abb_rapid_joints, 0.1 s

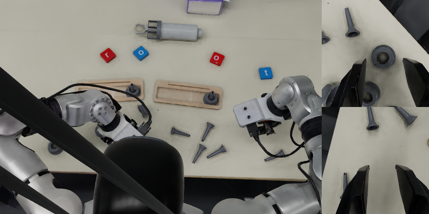R joints -77 -78 82 18 25 -18 76, 273 -217 80, -12 32 -94, 93 37 1, 32. L joints -92 62 -104 -12 -29 -3 -49, 217 57 47, -22 -41 -89, -76 64 -11, 44. Camera -77 -31 955, 40 3 -91, 7 -100 0
T_ROB_R: MoveAbsJ [-76.8,-77.8,81.9,18.1,24.7,-18.3,76.3], vmax, fine, tool0;
T_ROB_R: g_MoveTo 32.3;
T_ROB_L: MoveAbsJ [-92.0,62.0,-103.9,-11.8,-28.7,-3.2,-49.1], vmax, fine, tool0;
T_ROB_L: g_MoveTo 43.9;

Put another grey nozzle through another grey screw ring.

T_ROB_R: MoveAbsJ [-76.4,-79.2,84.0,4.2,19.8,-11.5,70.2], vmax, fine, tool0;
T_ROB_R: g_MoveTo 33.1;
T_ROB_L: MoveAbsJ [-88.7,60.9,-102.7,-5.8,-35.1,-7.2,-51.1], vmax, fine, tool0;
T_ROB_L: g_MoveTo 42.7;
